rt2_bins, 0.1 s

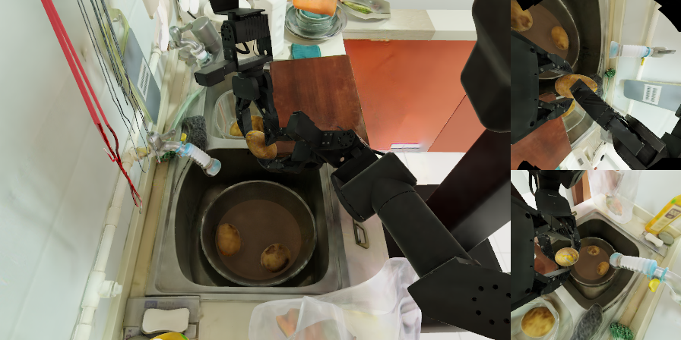R 458 -2 319, -13 43 -89, 65 -64 -41, 74. L 437 0 281, 71 -44 -55, -30 -90 32, 60. Camera 461 522 957, 0 -56 -83, -100 -1 0

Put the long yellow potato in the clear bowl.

0 128 129 127 128 128 128 82 128 128 128 128 128 128 208
